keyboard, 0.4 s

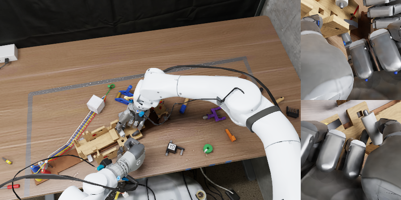R -120 1055 416, -43 61 -66, -39 -79 -48, 18, tips -59 -150 230, -57 -176 231, -30 -145 134, -9 -147 131, 10 -154 122. L -91 1062 359, -37 49 79, 90 -3 44, 37, tips -63 145 225, -63 194 226, -30 153 127, -9 155 123, 10 161 115. Camera 1131, 0 88 47, 100 0 0

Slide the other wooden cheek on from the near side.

R> w1 x18 L> w1 x37
